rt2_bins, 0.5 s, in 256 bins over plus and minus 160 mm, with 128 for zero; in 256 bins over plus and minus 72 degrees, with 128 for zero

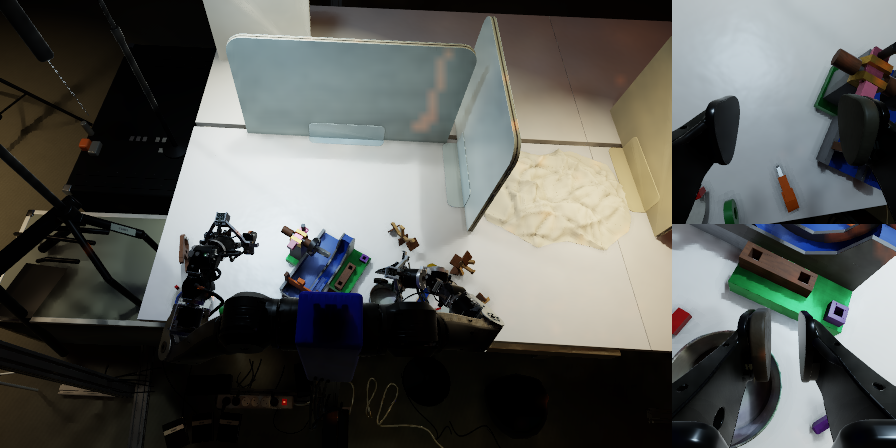R 263 -136 113, 25 79 -56, 96 -15 22, 19. L 319 269 237, 67 -19 -72, -10 -98 18, 70. Camera -200 -13 1278, 48 1 -88, 4 -100 1

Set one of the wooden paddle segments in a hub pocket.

0 95 43 118 105 134 147 199 128 128 128 128 128 128 43
